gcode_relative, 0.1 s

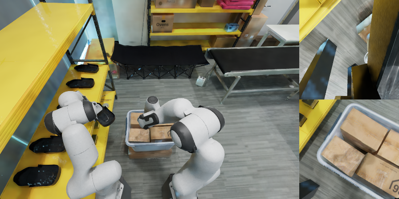R 451 -24 200, 12 8 -99, 55 -83 0, 78. L 493 430 125, -34 -41 -84, 77 -64 1, 4. Camera -124 2 1157, 63 -3 -78, -3 -100 2

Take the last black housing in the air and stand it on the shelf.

T1 G91 G1 X0.0 Y0.0 Z0.0 A0.0 B0.0 C0.0 S77.9
T2 G91 G1 X3.3 Y26.7 Z2.3 A-0.1 B-0.2 C1.5 S0.0
